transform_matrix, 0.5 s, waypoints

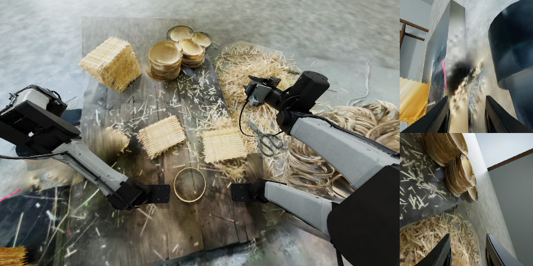R 403 -192 282, 80 55 -21, 40 -25 88, 35. L 231 718 149, -67 65 -36, 55 10 -83, 36. Camera 57 7 631, 36 -1 -93, -1 -100 1
right matrix: -0.436 0.403 0.805 0.403 0.795 -0.248 0.554 -0.192 0.423 0.881 -0.212 0.282; gripper: 0.035
left matrix: 0.504 0.545 -0.669 0.231 0.753 0.103 0.651 0.718 0.424 -0.832 -0.359 0.149; gripper: 0.036

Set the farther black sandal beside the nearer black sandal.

done
